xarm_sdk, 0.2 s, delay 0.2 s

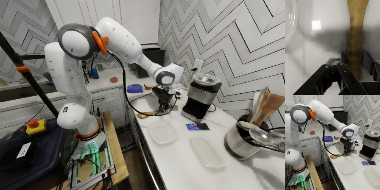R 503 -102 13, -21 3 -98, 9 100 1, 36. Camera 149 -485 508, 37 73 -58, 89 -46 -2
arm.set_servo_cartesian([502.7, -101.5, 13.2, 179.5, -12.3, 175.1])
arm.set_gripper_position(352)

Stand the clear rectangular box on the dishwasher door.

arm.set_servo_cartesian([499.2, -103.1, 15.1, 179.7, -12.2, 174.9])
arm.set_gripper_position(351)
